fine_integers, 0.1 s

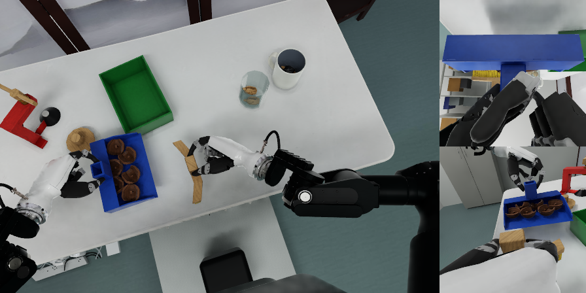R 347 10 142, -11 94 -33, 98 4 -20, 37, tips -18 136 187, -13 184 188, -25 143 149, -46 147 143, -68 151 138. L 390 216 138, 3 -79 -61, 100 6 -2, 34, tips 44 115 189, 44 187 194, 49 130 148, 69 135 140, 89 138 129. Camera 191 -17 810, 26 -7 -96, -26 -96 0
34735,990,14156,-14802,-13371,-8223,3681,-1809,13575,18669,-1319,18425,18849,-2493,14252,14899,-4631,14743,14332,-6771,15076,13821,39017,21615,13787,16106,17249,-8197,3361,4419,11515,18930,4412,18658,19353,4928,13038,14838,6933,13456,14024,8935,13792,12938

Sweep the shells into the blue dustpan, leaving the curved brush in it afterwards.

34740,961,14187,-14797,-13368,-8219,1314,-1810,13539,18683,-1319,18423,18849,-2493,14252,14899,-4631,14743,14332,-6771,15076,13820,44726,22212,17273,16531,17002,-7926,1235,4413,11485,18932,4426,18585,19365,4928,13038,14838,6933,13456,14024,8935,13792,12938
